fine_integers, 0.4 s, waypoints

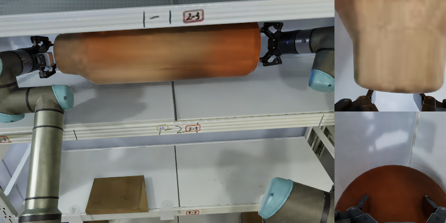R 681 -300 596, 69 63 -35, -46 1 -89, 88. L 676 430 612, 92 -23 -32, -33 -3 -94, 63. Camera -250 29 1032, 79 0 -61, -3 -100 -5
68113,-30025,59573,-16286,10642,-3407,8760,67598,43023,61186,-13935,15983,-12573,6310

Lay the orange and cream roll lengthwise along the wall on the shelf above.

66382,-32752,59718,-16289,10593,-3406,8760,66045,45736,61083,-13938,16019,-12587,6346
